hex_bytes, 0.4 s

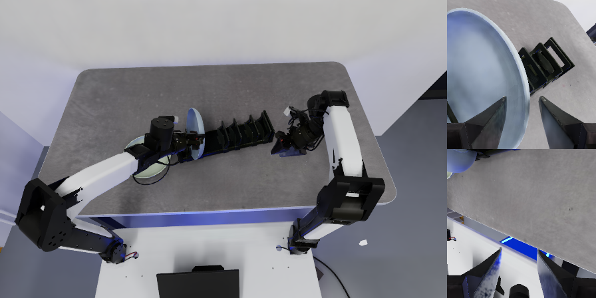R 170 669 377, -56 82 -8, 82 57 11, 35. L -90 696 460, 58 53 62, 80 -48 -35, 33. Camera 870, 0 86 51, 100 0 0

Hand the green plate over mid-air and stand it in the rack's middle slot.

8008008008008008009117FE7FB776800808803957
